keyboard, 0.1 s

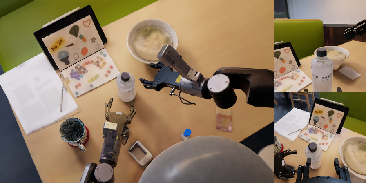R 39 880 381, -72 53 44, 52 0 85, 55. L -55 1006 319, 18 18 97, 98 0 -18, 68. Camera 1114, 0 94 34, 100 0 0

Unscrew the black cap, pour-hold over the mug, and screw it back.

R> a1 s1 L> r1 w1
